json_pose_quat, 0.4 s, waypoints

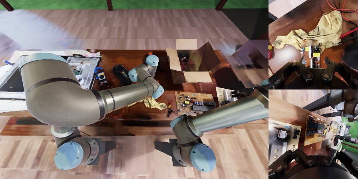R 382 -739 134, 16 70 -70, -4 71 70, 87. L 483 -99 73, 0 0 -100, 52 85 0, 80. Camera 75 2 775, 48 1 -88, 1 -100 -1
{"right": {"position": [0.382, -0.739, 0.134], "rotation": [0.082, 0.014, 0.921, 0.381], "gripper": 0.087}, "left": {"position": [0.483, -0.099, 0.073], "rotation": [0.001, -0.271, -0.962, 0.001], "gripper": 0.080}}

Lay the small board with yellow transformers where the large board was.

{"right": {"gripper": 0.088}, "left": {"position": [0.481, -0.099, 0.022], "rotation": [0.001, -0.259, -0.966, 0.001]}}
